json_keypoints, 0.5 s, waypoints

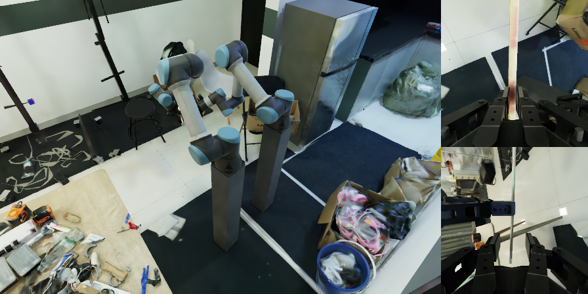R 532 89 176, 41 76 -50, -24 -44 -87, 35. L 593 119 163, -24 -44 -87, -40 -77 50, 10. Camera -627 962 1265, 50 -51 -70, -72 -69 0
{"right": {"points": [482.9, -2.3, 236.4, 539.0, 101.1, 200.3, 525.9, 77.0, 152.6]}, "left": {"points": [621.8, 172.1, 266.7, 587.4, 107.9, 170.1, 599.5, 130.8, 155.2]}}

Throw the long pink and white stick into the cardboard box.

{"right": {"points": [501.2, 33.8, 216.5, 557.3, 137.3, 180.6, 544.2, 113.1, 132.8]}, "left": {"points": [622.0, 172.2, 266.6, 589.3, 111.6, 167.8, 597.5, 127.2, 157.6]}}
